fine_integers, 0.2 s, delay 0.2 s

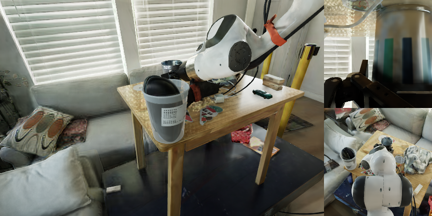R 678 140 64, 92 -16 -37, 17 98 0, 85. Camera 163 590 284, 70 -53 -48, -63 -78 -7
67815,13972,6433,1702,19404,-1143,8469

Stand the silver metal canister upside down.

67859,14215,6463,1679,19354,-1166,5982
